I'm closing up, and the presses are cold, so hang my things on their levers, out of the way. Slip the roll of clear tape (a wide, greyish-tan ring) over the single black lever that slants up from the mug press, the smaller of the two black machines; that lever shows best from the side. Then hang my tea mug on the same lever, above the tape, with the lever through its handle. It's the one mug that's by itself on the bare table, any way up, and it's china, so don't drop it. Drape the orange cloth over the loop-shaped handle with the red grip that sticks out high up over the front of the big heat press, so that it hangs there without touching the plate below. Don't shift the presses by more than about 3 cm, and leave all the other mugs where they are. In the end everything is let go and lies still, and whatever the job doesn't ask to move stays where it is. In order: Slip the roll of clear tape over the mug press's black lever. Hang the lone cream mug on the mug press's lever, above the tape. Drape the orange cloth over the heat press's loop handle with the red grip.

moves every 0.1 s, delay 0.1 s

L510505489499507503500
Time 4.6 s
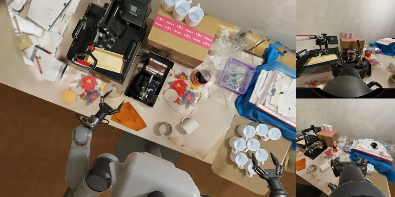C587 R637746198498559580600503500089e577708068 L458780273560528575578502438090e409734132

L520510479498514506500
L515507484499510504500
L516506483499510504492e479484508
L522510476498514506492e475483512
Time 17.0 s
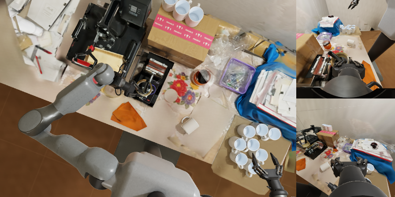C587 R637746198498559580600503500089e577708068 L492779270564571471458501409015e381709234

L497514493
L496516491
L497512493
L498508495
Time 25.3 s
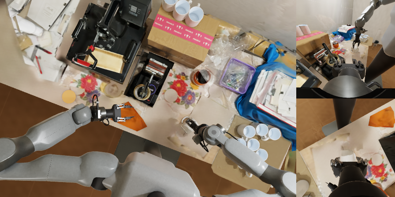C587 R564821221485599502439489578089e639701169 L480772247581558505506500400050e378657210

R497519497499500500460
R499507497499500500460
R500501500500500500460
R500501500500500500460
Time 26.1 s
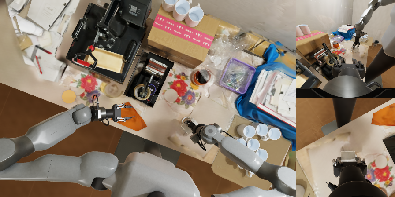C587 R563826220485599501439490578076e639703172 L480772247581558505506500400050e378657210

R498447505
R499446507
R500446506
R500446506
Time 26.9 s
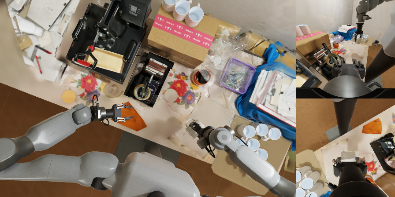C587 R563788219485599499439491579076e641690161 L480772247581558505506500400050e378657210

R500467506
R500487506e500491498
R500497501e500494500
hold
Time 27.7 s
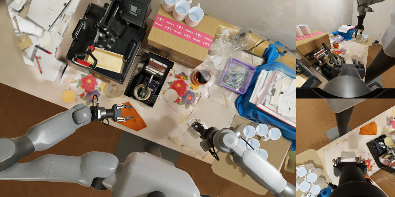C587 R563777221485599501439490578076e641685159 L480772247581558505506500400050e378657210

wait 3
R498500507501499500490e499499506
R493498524502496502490e498498519
R485494548504492504490e494496536
R475490569506489507490e489495551
R460486581508486510490e483496562
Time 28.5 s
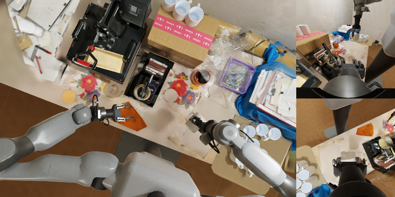C587 R559775233480598504433484572076e639684168 L480772247581558505506500400050e378657210

R445480586509485512490e476498569
R431474583508484515490e469500571
R422469576507484516490e463502568
R420468564506486516490e461504561
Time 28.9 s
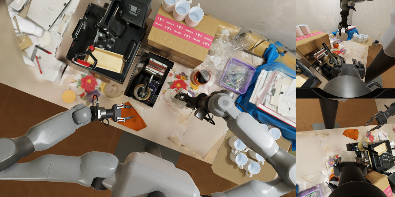C587 R536766266460591508424462553076e630683193 L480772247581558505506500400050e378657210

R424468549505487516490e462505550
R438474533504490513490e469505537
R461484520502495508490e480504522
R483493508501498503490e491502510
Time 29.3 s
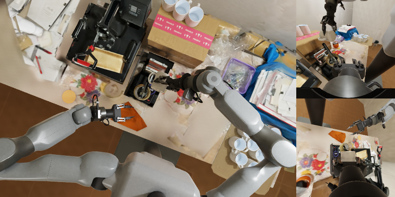C587 R510755283442581506426444537076e618685211 L480772247581558505506500400050e378657210

R496498503
R499499502
R499499502
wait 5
R501504497
R502509494
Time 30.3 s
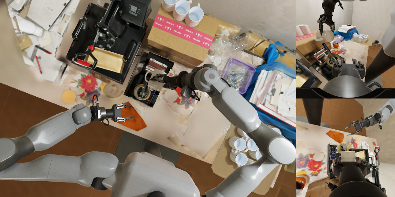C587 R508754285440580506426443536076e616686213 L480772247581558505506500400050e378657210

R500521488
R497532484
R497526485
R497524486
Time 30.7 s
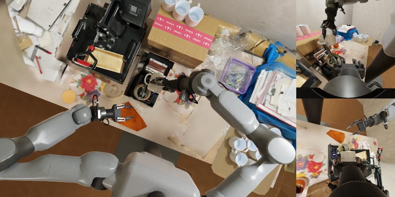C587 R507761281440580507427442536076e618689212 L480772247581558505506500400050e378657210

R496523490
R496526487
R498516490
R499513492
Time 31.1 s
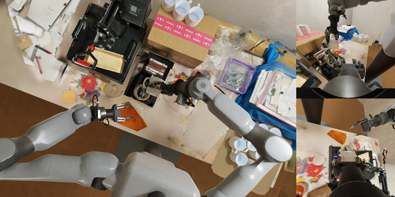C587 R505769278440580507427442536076e618693211 L480772247581558505506500400050e378657210

R499513494
R499514492
R499511493
R499509494
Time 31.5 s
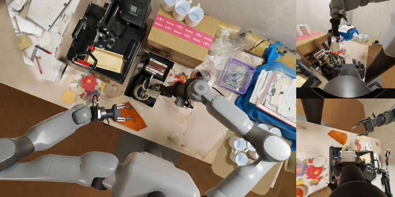C587 R504773276440580507427442536076e618695211 L480772247581558505506500400050e378657210

R499508495
R500508495
R500507495
R500507495
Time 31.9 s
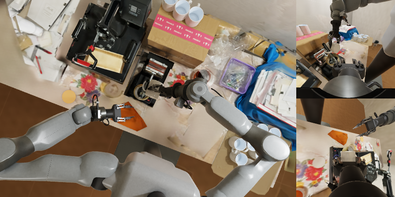C587 R504776275440580507427442536076e618696211 L480772247581558505506500400050e378657210

R500506496
R500505497
R500503497
R500503498
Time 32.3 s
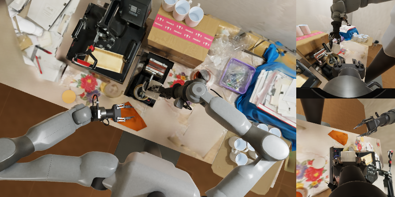C587 R504777274440580507427442536076e618697211 L480772247581558505506500400050e378657210

R501503498
R501503498
R500503498
R500502498
R501502498
R501502498
R500502498
R500502498
R500502498499500500514
R500502498499500500513
R500501498499500500511
hold
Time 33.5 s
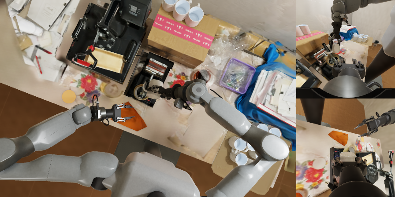C587 R504778274440580506427443536086e618697211 L480772247581558505506500400050e378657210

hold
hold
hold
R509487500
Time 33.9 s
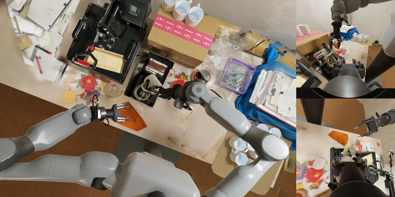C587 R504778273440580506427443537088e619697210 L480772247581558505506500400050e378657210

R518475499
R526468501
R527467500
R532464495
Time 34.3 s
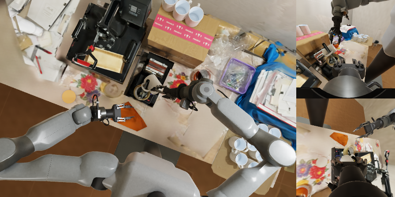C587 R510769272440580505427443537088e623692206 L480772247581558505506500400050e378657210

R537461491
R541459491
R541458491
R525474496
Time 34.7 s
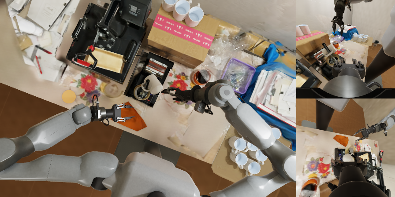C587 R524754268440580504426443536088e629686196 L480772247581558505506500400050e378657210

R510490501
R502501498
R501501499
hold
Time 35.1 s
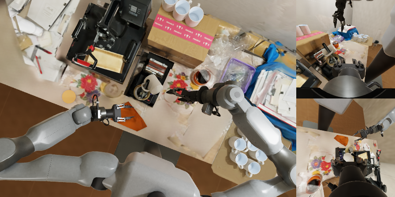C587 R528749267440580506427442536088e632683191 L480772247581558505506500400050e378657210

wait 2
L495506498504507502500
L490512497508514505500
L488514500509516506500
L488513500509516505500
L488514500509516505500
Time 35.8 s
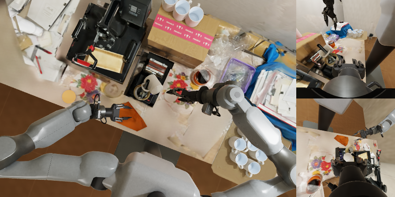C587 R528749267440580506427442536088e632683191 L476776246577564496486510402050e377659211

L488514499509516505500
L488513499509517505500
L488514499509517505500
L489514500509516505500
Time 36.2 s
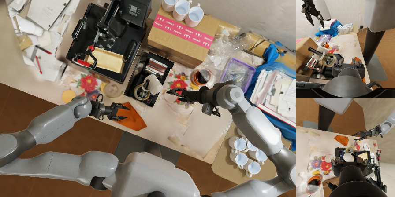C587 R528749267440580506427442537088e632683191 L470782245570571486461521410050e376662213

L488514499509516505500
L488513499509516505500e501503507
L488513499509516505500e501503507
L489513499509516505500
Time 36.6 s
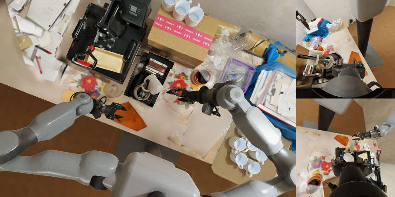C587 R528749267440580506427442537088e632683191 L465788245560578481439528426050e376665215

L489514498509516505500
L489514498509516505500
L491513497509516505500
L491512496509517505500
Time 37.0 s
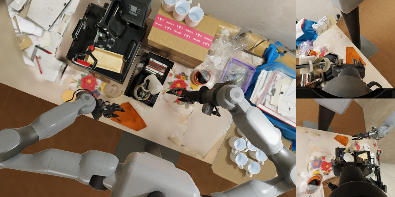C587 R528749267440580506427442537088e632683191 L459794245548585480421532447050e376667217

L491512496509517505500
L491513496508516505500
L492513496508516505500
L491513496508517505500
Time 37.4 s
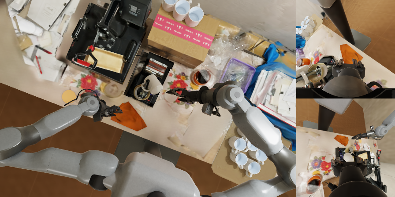C587 R528749267440580506427442537088e632683191 L454799244536592482409530472050e375669218

L490513495508517505500
L490514494508516505500e502500507
L491514494508516504500e502500507
L491514495508517505500
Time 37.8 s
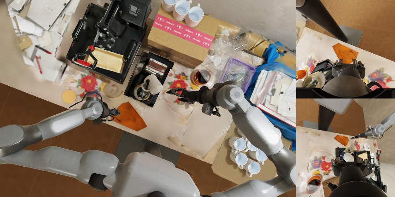C587 R528749267440580506427442537088e632683191 L449805244524596487403524499050e376671220

L491515495509516505500
L492516494508516504500
L491517492507516505500
L492520494508515505500
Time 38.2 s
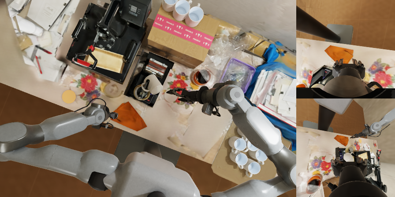C587 R528749267440580506427443537088e632683191 L444811243514599496405515526050e376673222

L494519493507513504500
L496515493504510503500
L497512495503507502500
L498511497503506502500
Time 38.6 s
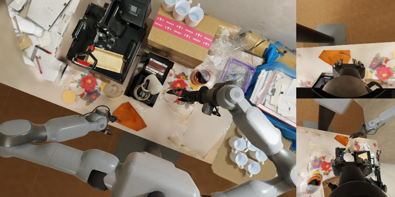C587 R528749267440580506427443537088e632683191 L442818242509600503410506544050e376678224

L497511498502505502500
L498509498502504501500
L497508499502503501500
L497508498502503501500
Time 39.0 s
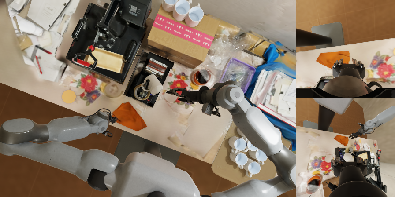C587 R528749267440580506427443537088e632683191 L441821241507600506414503550050e375682225

L498508499502503501500
L498507498501503501500
L499504499
L499502499
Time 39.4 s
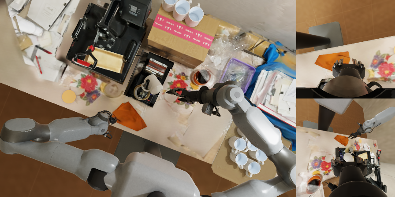C587 R528749267440580506427443537088e632683191 L440824241506599508416500554050e375684225

hold
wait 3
L500503499
L500506498
L500507498
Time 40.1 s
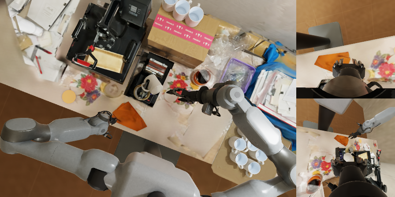C587 R528749267440580506427443537088e632683191 L440825240506599508416500554050e375685226

L499507498
L499507498
L500507498
L500507498
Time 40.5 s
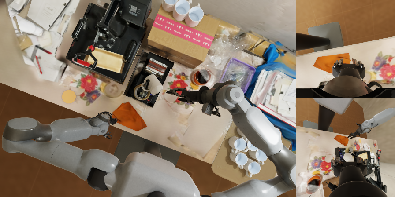C587 R528749267440580506427443537088e632683191 L440828239506600508416500554050e375688226

L500507498
L500505499
L500503500
L500502500
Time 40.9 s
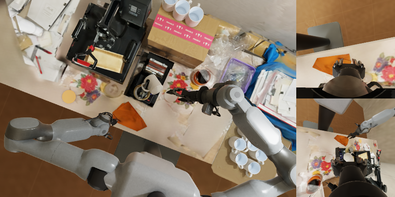C587 R528749267440580506427443537088e632683191 L440830239506600508416500554050e375690226

L500503500
L500503501
L500503501
L500503500
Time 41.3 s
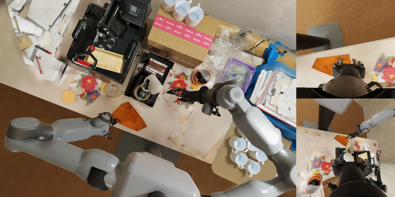C587 R528749267440580506427443537088e632683191 L440831239506600508416500554050e375691226

L500503500
L500503500
L501503500
L501503500
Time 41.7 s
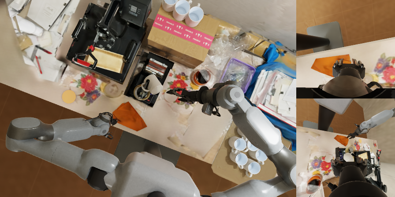C587 R528749267440580506427443537088e632683191 L440832239506600508416500554050e375693226

L500503501
L500503501
L500500500
hold
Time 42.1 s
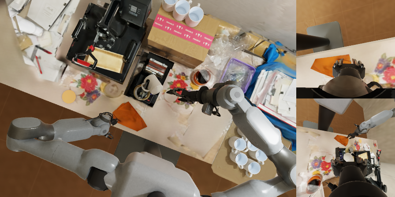C587 R528749267440580506427443537088e632683191 L440833239506599508416500554050e375693226

hold
L500498500
L499497500
L499498500
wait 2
L501501499500500500460
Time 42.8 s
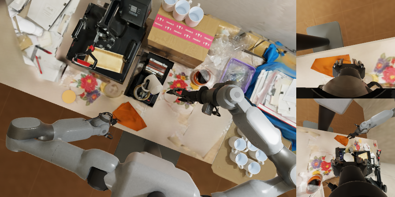C587 R528749267440580506427443537088e632683191 L440832239506599508416500554050e375693226

L501502499500500500460
L501502500500500500461
L502502499499500500479
L501501499500500500490
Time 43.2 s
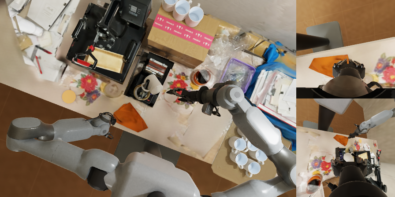C587 R528749267440580506427443537088e632683191 L440833239505600508416500554012e375693226

L500500500500500500490
L500500500500500500490
hold
hold
L508477505499501496490
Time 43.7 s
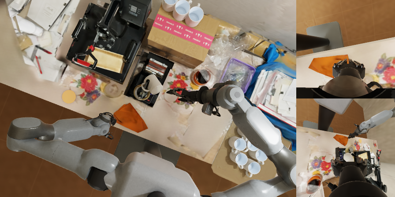C587 R528749267440580506427443537088e632683191 L440833238505600508416500554012e375692226

L515455508499503492490
L518443514500505490490
L520443510499504490490
L516443513500504491490
